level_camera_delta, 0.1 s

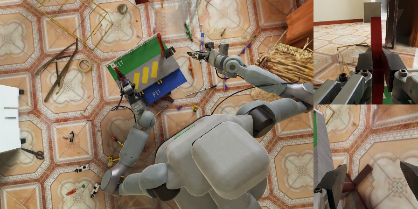R 210 1206 372, -55 72 43, 83 51 22, 67. L -205 1093 231, -51 -2 86, 86 1 51, 12. Camera 1533, 0 100 5, 100 0 0

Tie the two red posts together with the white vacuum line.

R526529505500504494501 L500500500500500500498
